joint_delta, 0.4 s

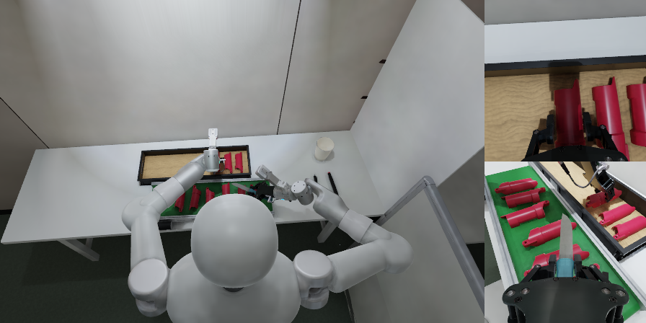R joints 58 68 -75 -115 64 26 17, 422 -94 118, 39 71 -59, 88 -48 0, 23. L joints -71 17 78 -64 -120 32 59, 630 68 54, 55 -1 -84, 3 -100 3, 38. Camera -149 -12 1237, 54 -4 -84, -5 -100 1

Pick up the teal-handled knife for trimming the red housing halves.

R500500500500500500500477 L504495501502504497499462
